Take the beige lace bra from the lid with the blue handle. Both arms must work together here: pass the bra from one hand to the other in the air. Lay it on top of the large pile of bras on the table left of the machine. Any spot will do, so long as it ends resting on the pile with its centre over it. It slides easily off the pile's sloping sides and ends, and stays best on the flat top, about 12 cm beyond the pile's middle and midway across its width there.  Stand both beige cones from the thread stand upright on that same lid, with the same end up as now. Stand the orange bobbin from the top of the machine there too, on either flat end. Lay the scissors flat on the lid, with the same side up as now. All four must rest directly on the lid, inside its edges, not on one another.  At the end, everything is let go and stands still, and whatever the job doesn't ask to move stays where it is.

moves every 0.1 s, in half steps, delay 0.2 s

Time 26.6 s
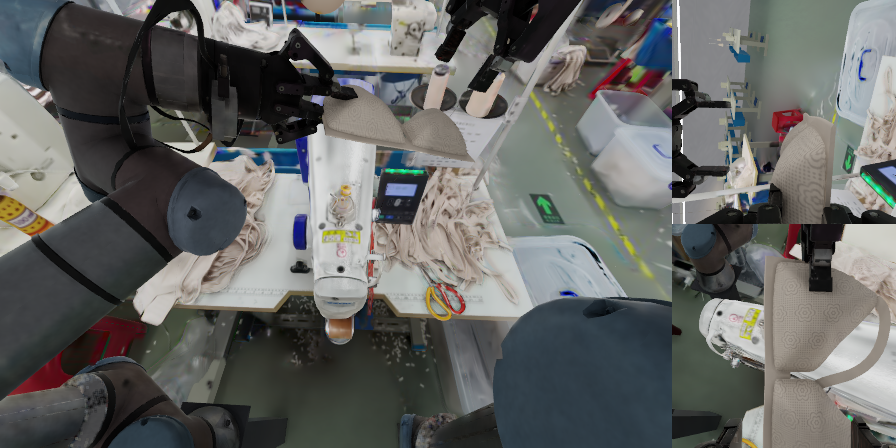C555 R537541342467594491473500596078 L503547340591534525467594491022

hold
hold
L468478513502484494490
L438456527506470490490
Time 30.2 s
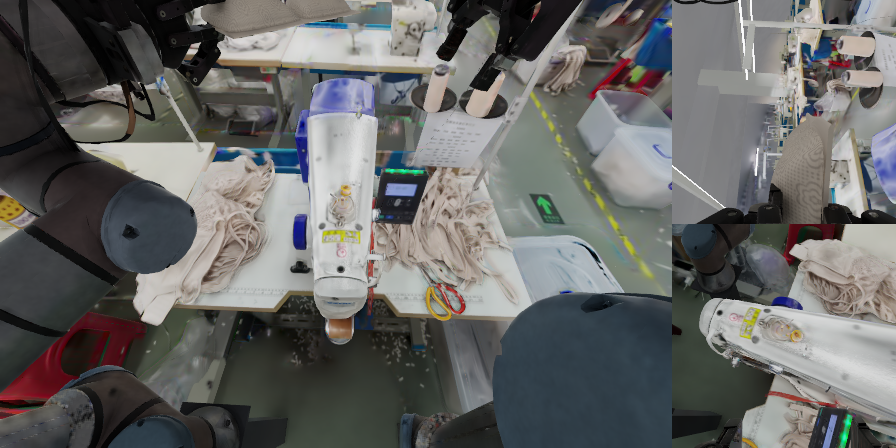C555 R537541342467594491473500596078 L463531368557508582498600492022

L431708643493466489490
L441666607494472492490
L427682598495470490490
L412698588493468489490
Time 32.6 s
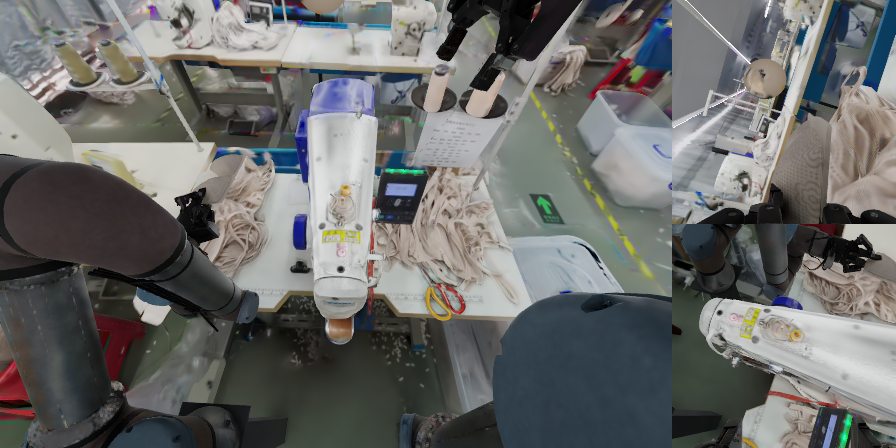C555 R537541342467594491473500596078 L401638383498511599526596490021

hold
hold
L498512499
L500524500
L500526500
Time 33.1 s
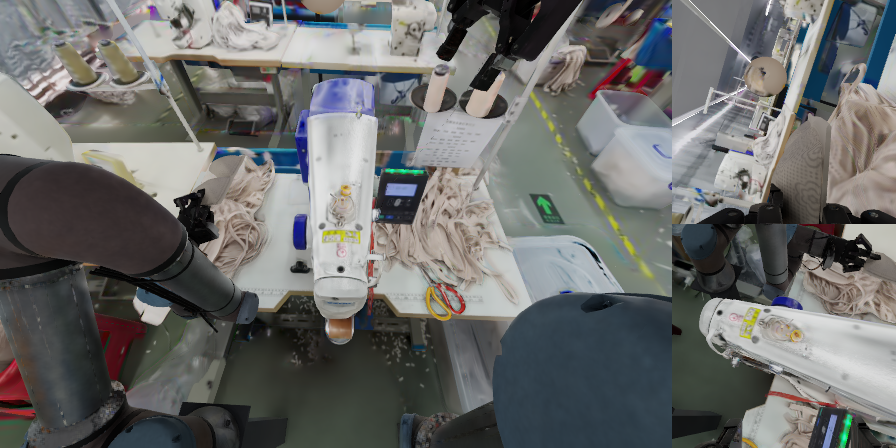C555 R537541342467594491473500596078 L400638383497511599526596490021

L500526500
L502522501
L502516501502500501530
L502510501502500501530
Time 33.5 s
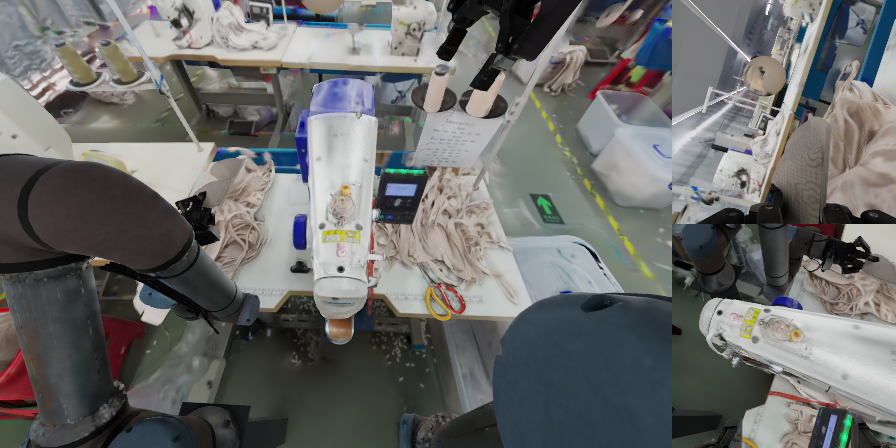C555 R537541342467594491473500596078 L400642383497511599527596490021

L502506501500500500530
L502502501500500500530
L502500501500500500526
L502500501500500500510
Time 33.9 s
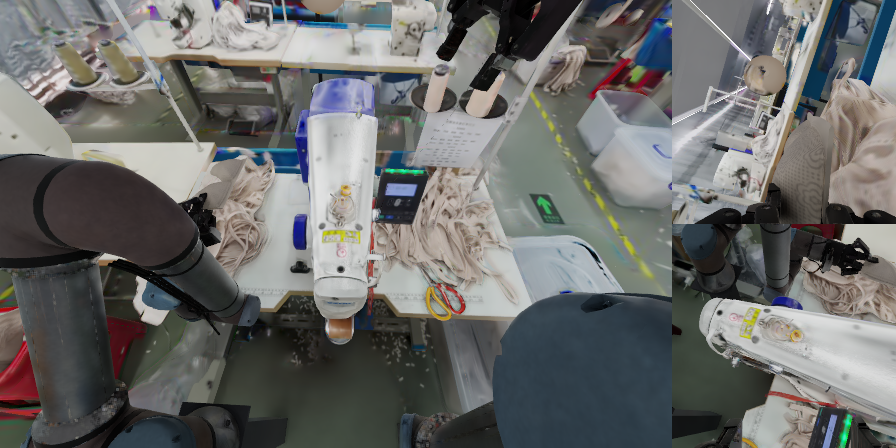C555 R537541342467594491473500596078 L400643382497511599527596491046

hold
hold
hold
hold
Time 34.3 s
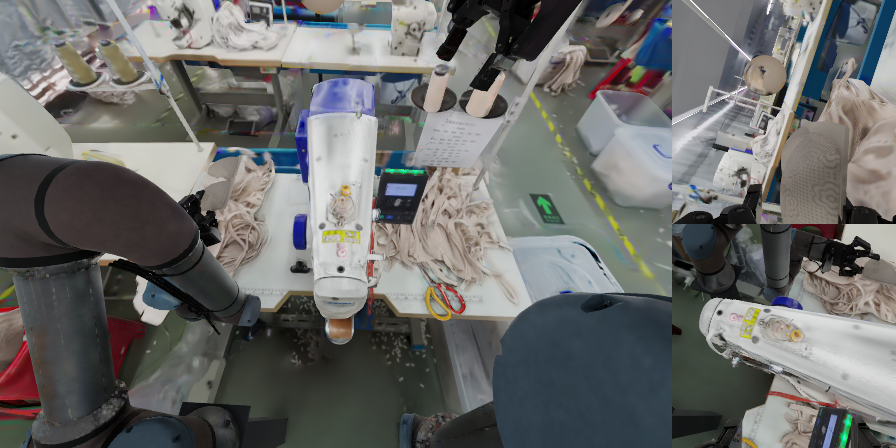C555 R537541342467594491473500596078 L400643383497511599526596491051

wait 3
L500500487
L502502476
L501504464
L502506457
L500508453
L502508452
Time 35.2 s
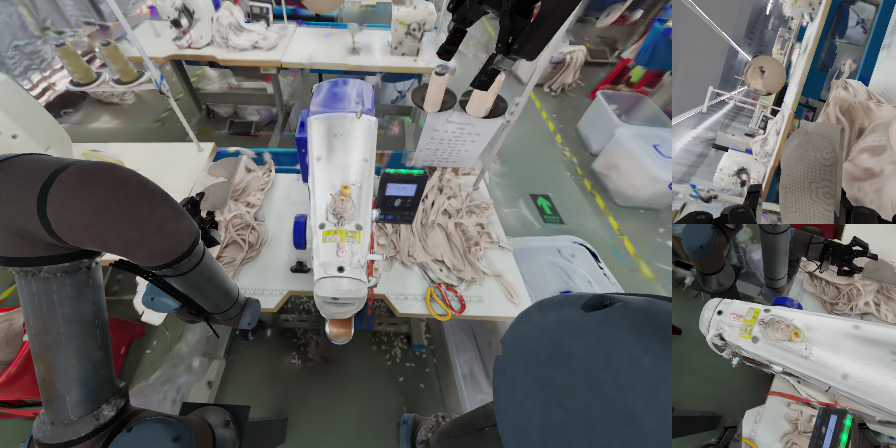C555 R537541342467594491473500596078 L400643380497511599526596491050

L500508450
L502506460
L501480446
L501454433
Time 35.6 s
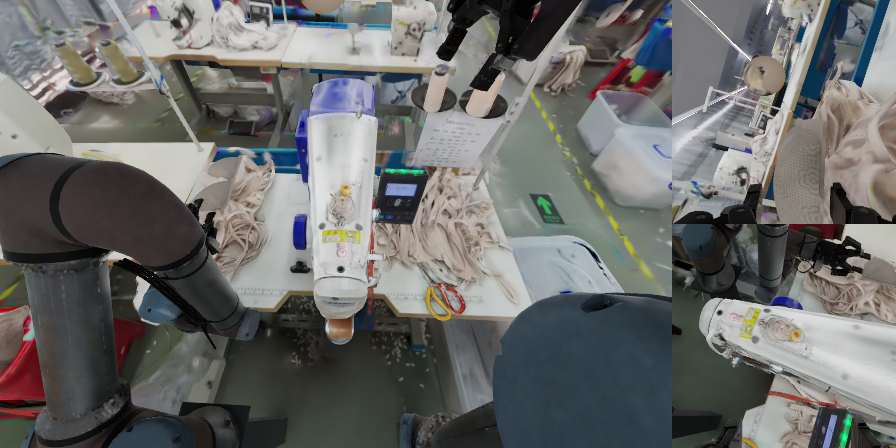C555 R537541342467594491473500596078 L400644374497511599526596491050

L502412436
L501374440
L501394459
L499422473
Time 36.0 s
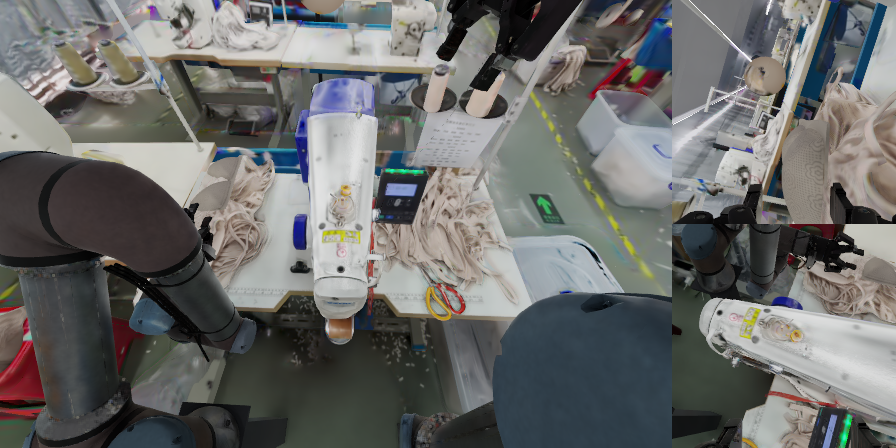C555 R537541342467594491473500596078 L401637367497511599526596490050

L500454484
L499478492
L500488494
L500494497
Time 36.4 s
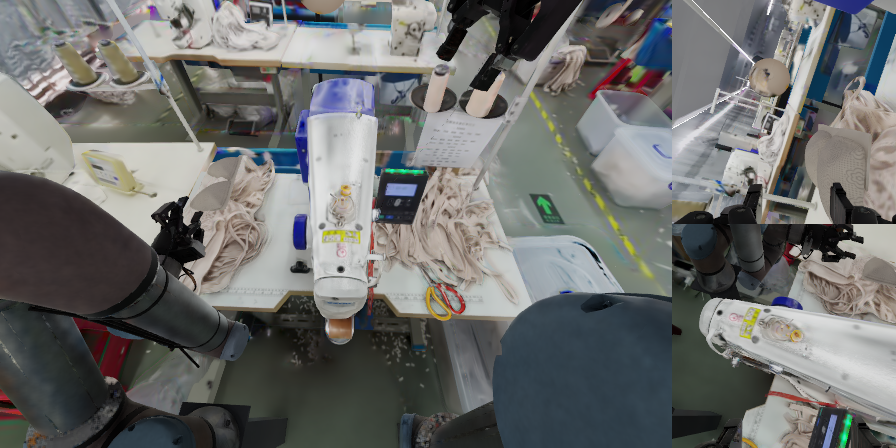C555 R537541342467594491473500596078 L401628364497511599526596490050

hold
hold
hold
hold
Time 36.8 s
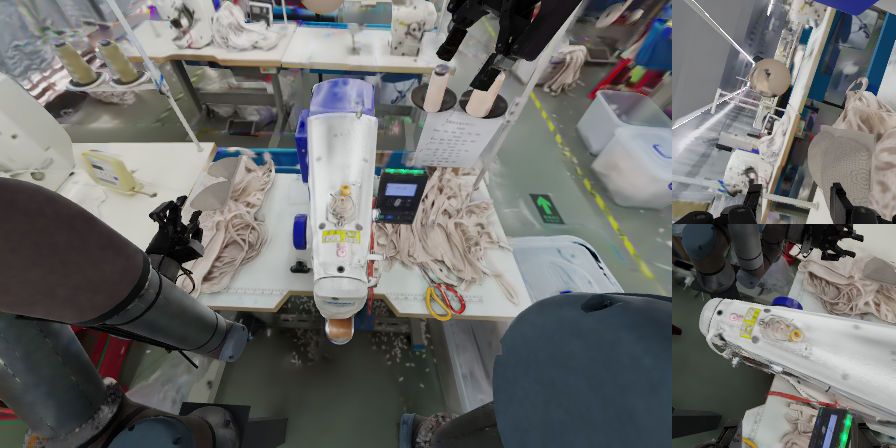C555 R537541342467594491473500596078 L401627364497511599526596491050

hold
R492510501501492498500
R469532503505476491500
R436564504511450483500
R399598501519424474500
R365626496526402467500
R341644486529390462500
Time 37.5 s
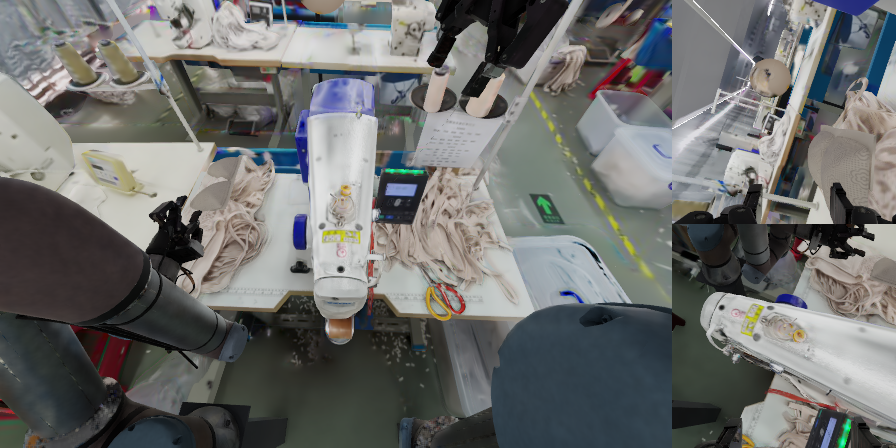C555 R530548343475596490457498590078 L401627364497511599526596491050

R335648476532388462500
R344634468530398465500
R375606468525420474500
R416570476517446483500
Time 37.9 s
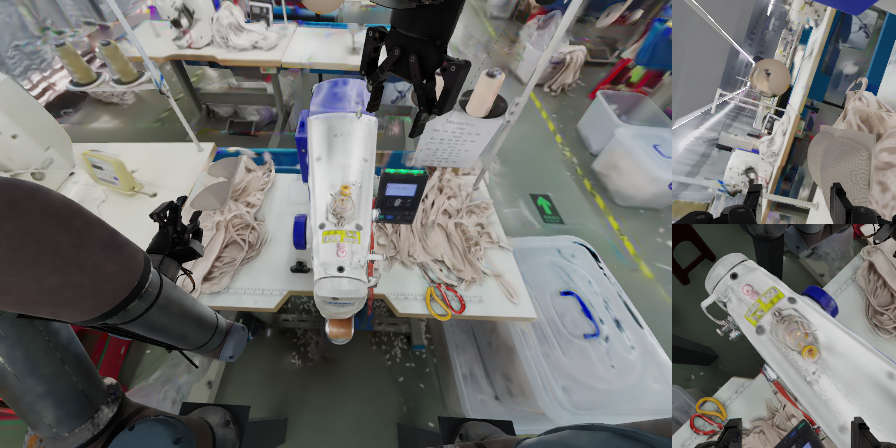C555 R511565341494600495421498562078 L401627364497511599526596491050

R449542483511468491500
R474520491505482494500
R488510495503492497500
R494504498
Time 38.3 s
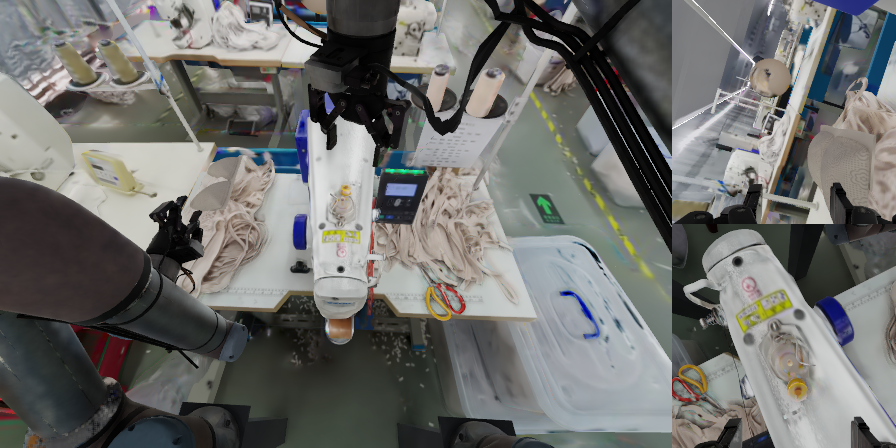C555 R504572338500600499412500548078 L401628364497511599526596491050

hold
hold
hold
hold
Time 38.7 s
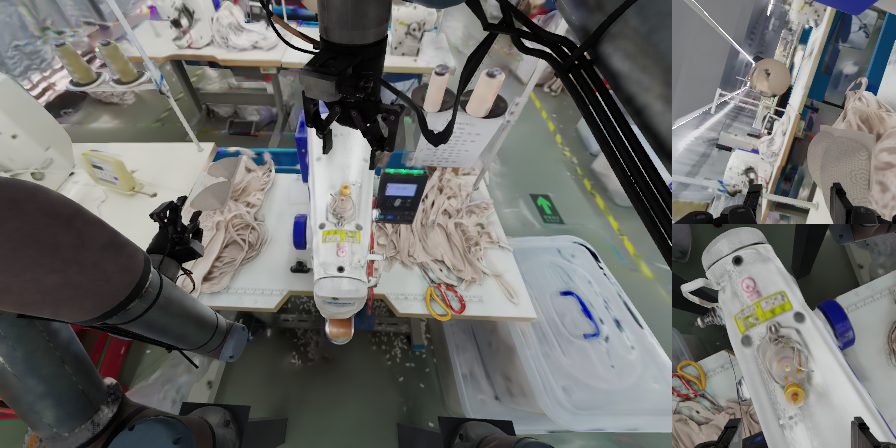C555 R503572338501600500411501546078 L401628364497511599526596491050

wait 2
R498510496500500500460
R496520489500500500460
R494530485500500500460
R491538482
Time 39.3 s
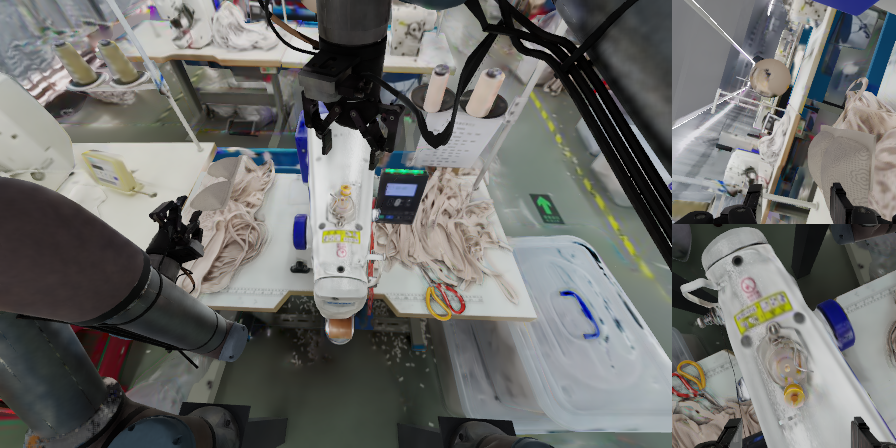C555 R503573338501600500411501546072 L401627364497511599526596491050

R491542479500500500469
R493534484500500500484
R495538488
R496540492
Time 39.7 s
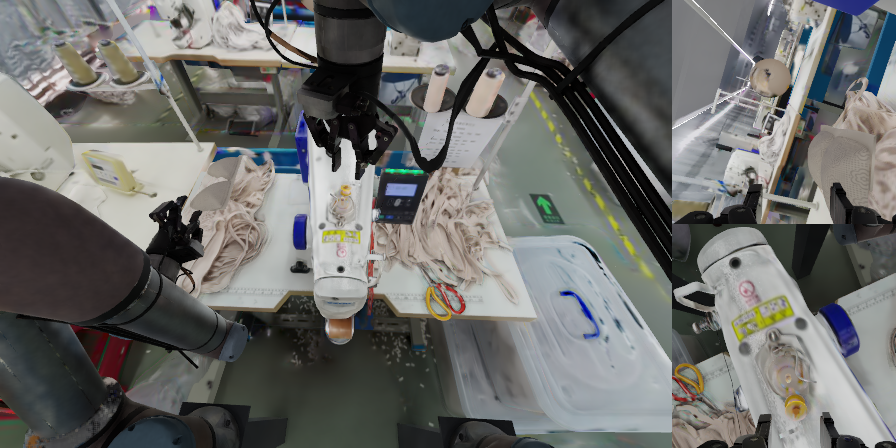C555 R502578335501600500411501546037 L401627364497511599526596491050

R498544496
R498542499
R498538499
R500534500
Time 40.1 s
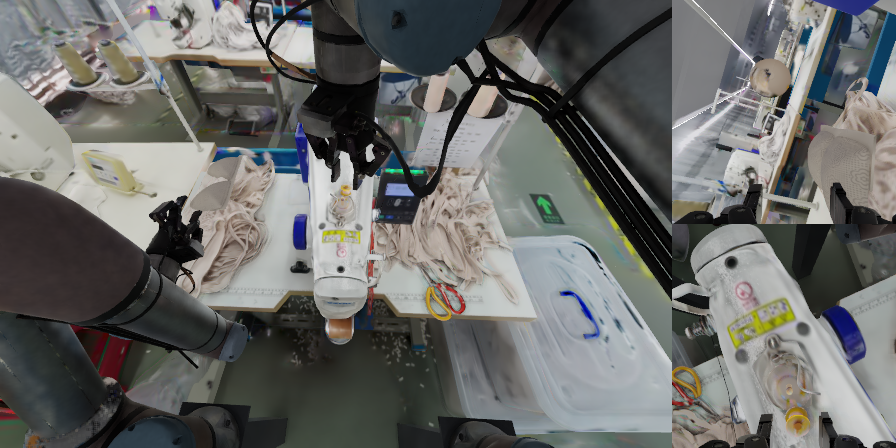C555 R502582335501600500411501546036 L401627364497511599526596491050

R500526500
R500520500
R500512500500500500464
R500508500500500500464
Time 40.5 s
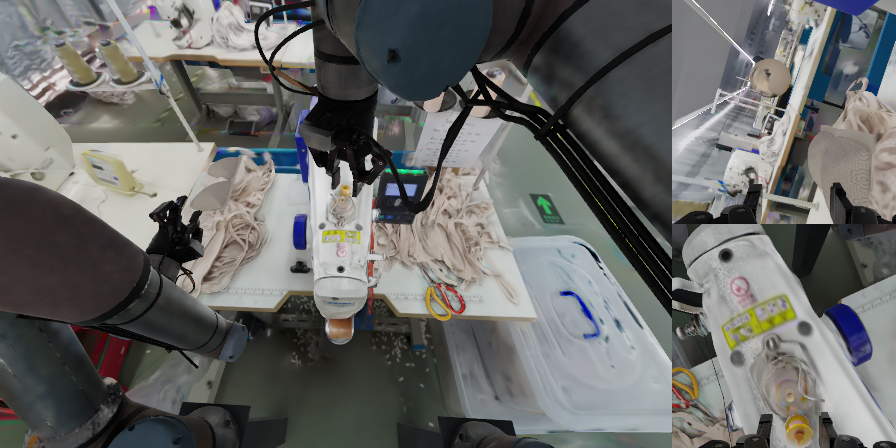C555 R502586335501600500411501546036 L401627364497511599526596491050

R500504500500500500464
hold
R500502500500500500476
R500502500500500500481
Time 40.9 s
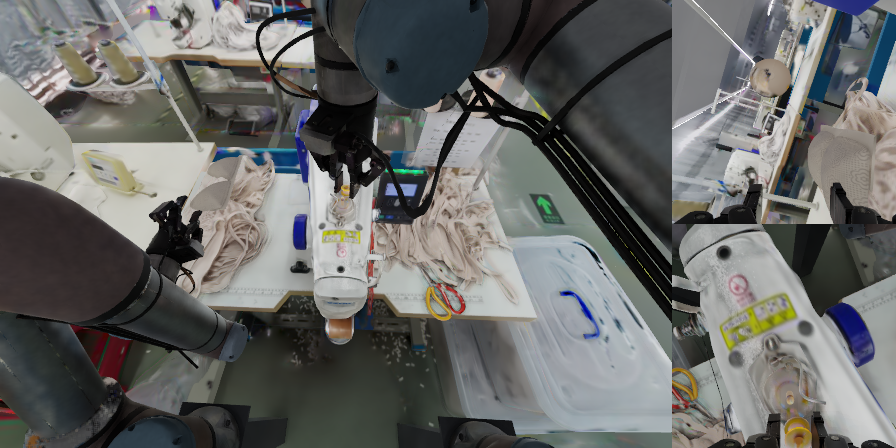C555 R502586335501600500411500546018 L401627364497511599526596491050

R500502500500500500481
R500500500500500500481
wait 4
R500472500
R500444500
R523422475
R548408452
R573404428
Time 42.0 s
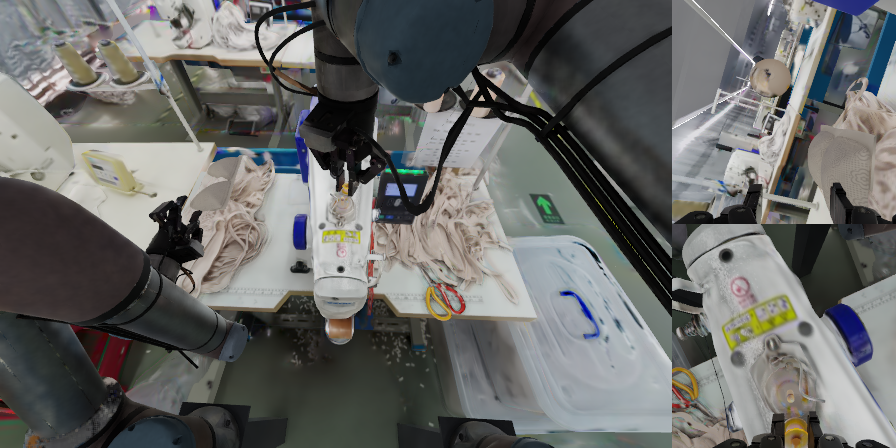C555 R502583334501600500411500546018 L401627364497511599526596491050

R590398411
R600400404
R602400400
R604400399
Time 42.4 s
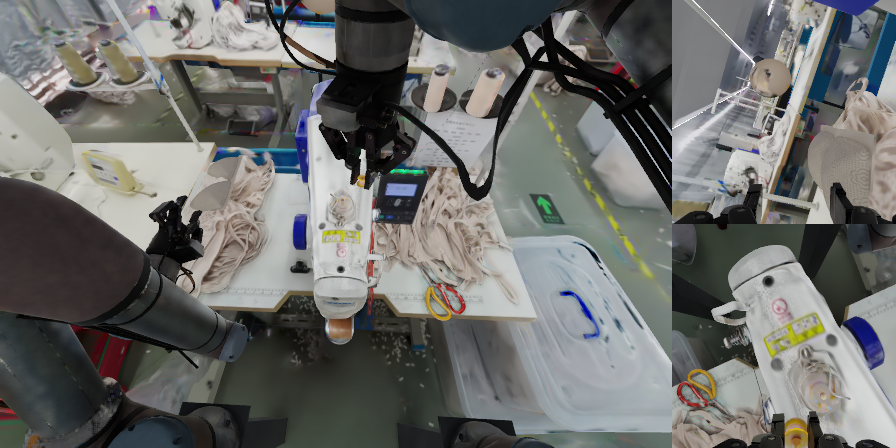C555 R512570324501600500411501546018 L401627364497511599526596491050

R603400396
R577422421
R552446444
R530468468
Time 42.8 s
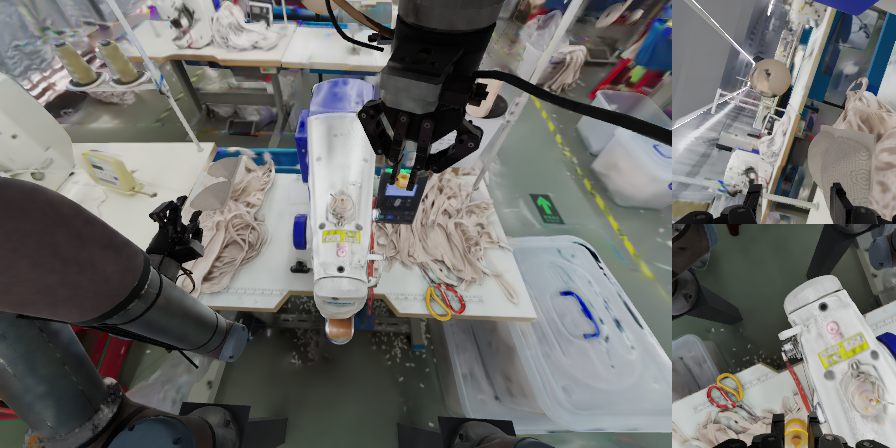C555 R523560314501600500411500546018 L401627364497511599526596491050

R516484484
R508490494
R503494497
R501496498
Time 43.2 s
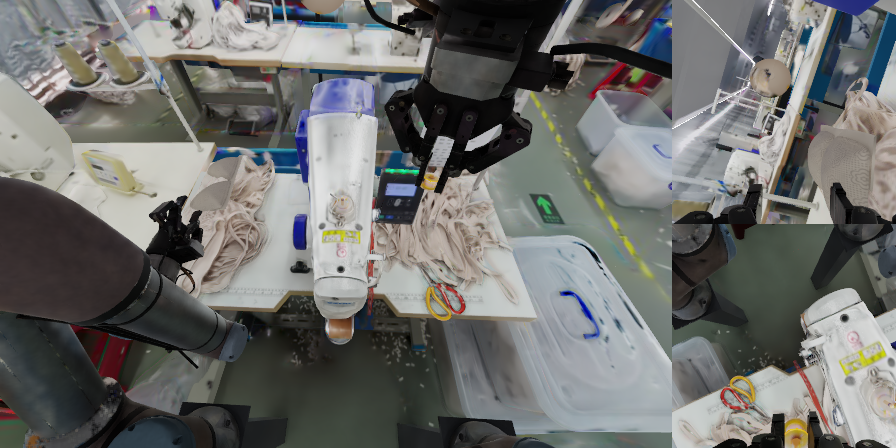C555 R527556310501600500411500546018 L401627364497511599526596491050

hold
hold
hold
hold
